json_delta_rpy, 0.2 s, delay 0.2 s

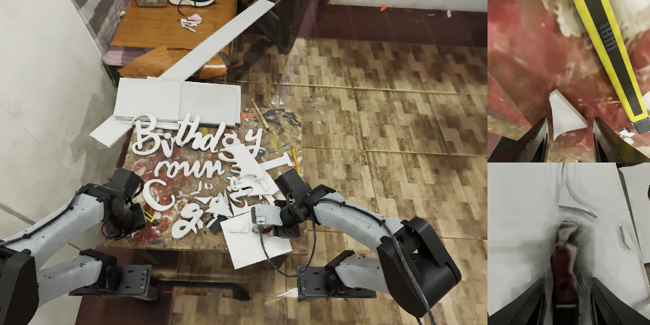R 146 -136 29, -4 41 -91, 100 9 0, 40. L 140 269 18, 1 0 -100, 44 -90 0, 40. Camera -107 -44 883, 48 -1 -88, 1 -100 1

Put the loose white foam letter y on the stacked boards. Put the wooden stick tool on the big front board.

{"right": {"position": {"x": 5.7, "y": 3.4, "z": 17.9}, "rotation": {"roll": 2.4, "pitch": -3.2, "yaw": -0.1}}, "left": {"position": {"x": 9.2, "y": -2.9, "z": 15.1}, "rotation": {"roll": -1.5, "pitch": -4.7, "yaw": 0.1}, "grip": 0.40}}
